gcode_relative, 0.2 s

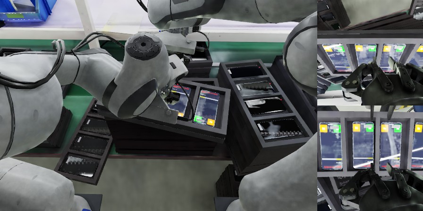R 457 -36 443, -21 6 -98, 25 97 0, 41. L 328 -3 442, 36 -9 -93, 26 97 0, 40. Camera -123 -5 991, 62 1 -79, 2 -100 0

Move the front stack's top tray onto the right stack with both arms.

T1 G91 G1 X1.3 Y0.8 Z-1.0 A0.1 B-0.2 C0.0 S40.7
T2 G91 G1 X0.0 Y-0.1 Z-1.1 A0.0 B0.0 C0.0 S39.4
